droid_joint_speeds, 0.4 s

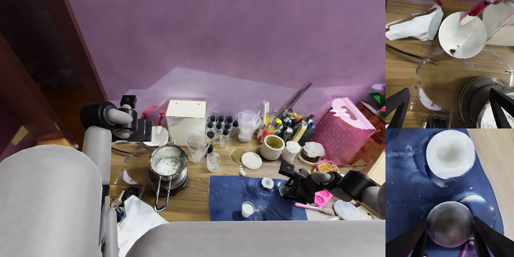R joints 21 65 -3 -116 1 25 -47, 389 -289 16, 20 37 -91, 88 -48 0, 48. L joints 5 17 11 -130 38 89 19, 510 256 202, 53 0 -85, 1 -100 0, 89. Torso joints 698. Base. Camera 63 59 685, 70 0 -71, -1 -100 -1

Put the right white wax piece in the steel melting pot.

[0.00, 0.01, 0.00, -0.02, 0.01, 0.00, 0.00, 0.93, 0.01, 0.11, 0.00, -0.02, 0.05, -0.06, -0.11, 0.01, 0.000, 0.001, -0.001, 0.000]
